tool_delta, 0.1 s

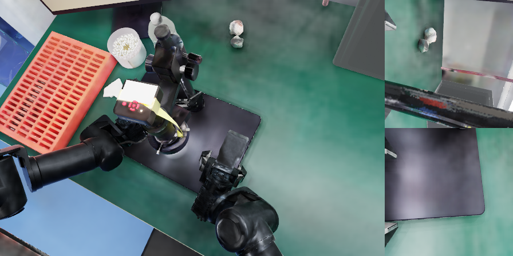R -74 829 188, 6 85 52, 88 20 -43, 81. L -150 786 403, 80 12 59, 61 -18 -77, 84. Camera 850, -18 93 33, 98 19 0

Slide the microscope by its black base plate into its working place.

R501489498503501500499 L504490499502501501499
